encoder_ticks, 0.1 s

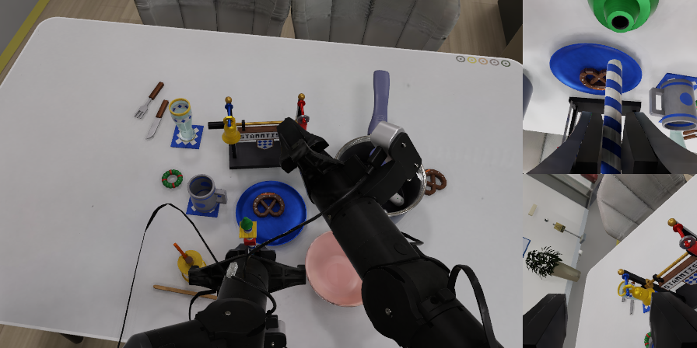R joints 33 83 -58 22 -8 38, 396 -49 293, 84 49 -24, 7 -54 -84, 50. L joints -61 103 -71 47 53 82, 299 4 128, 65 4 -76, -13 99 -6, 11. Camera 116 -37 698, 49 7 -87, 14 -99 0
2424,2998,1389,2300,1957,2484,50,1355,3222,1242,2585,2654,2986,11

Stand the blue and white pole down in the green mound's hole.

2424,2998,1389,2300,1957,2484,50,1341,3239,1251,2595,2658,3010,0
